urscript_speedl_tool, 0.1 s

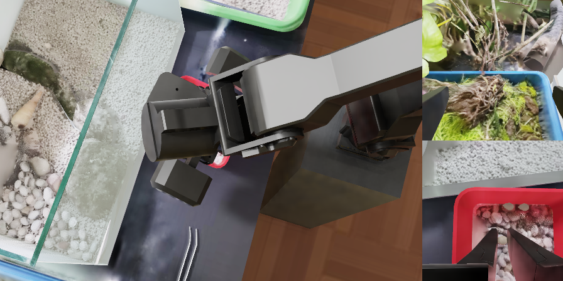R -31 712 171, -38 90 19, 42 -1 91, 7. L -264 463 -158, -75 61 25, 31 -1 95, 86. Camera 762, 0 98 21, 100 0 0

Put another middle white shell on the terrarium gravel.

speedl(in_tool([0.073, 0.004, -0.174, 0.06, 0.09, -0.05]), a=5) # right
rq_move(244) # right
speedl(in_tool([0.000, 0.000, 0.000, 0.00, 0.00, 0.00]), a=5) # left
rq_move(0) # left
